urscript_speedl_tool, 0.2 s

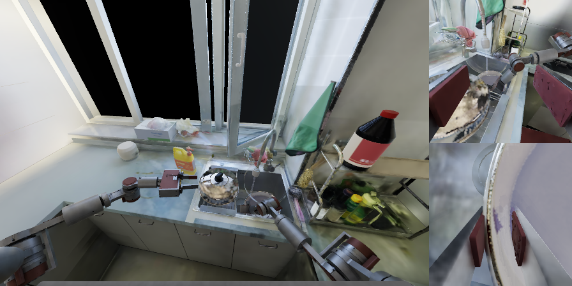R 189 964 533, -11 87 47, 99 15 -4, 20. L -112 556 458, 98 17 13, 16 -17 -97, 62. Base. Camera 1034, -2 58 82, 100 3 0

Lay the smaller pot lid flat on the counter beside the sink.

speedl(in_tool([0.040, -0.011, -0.029, 0.15, 0.22, 0.27]), a=5) # right
rq_move(255) # right
speedl(in_tool([0.000, 0.000, 0.000, 0.00, 0.00, 0.00]), a=5) # left
rq_move(66) # left
set_base([0.000, 0.000, 0.00])
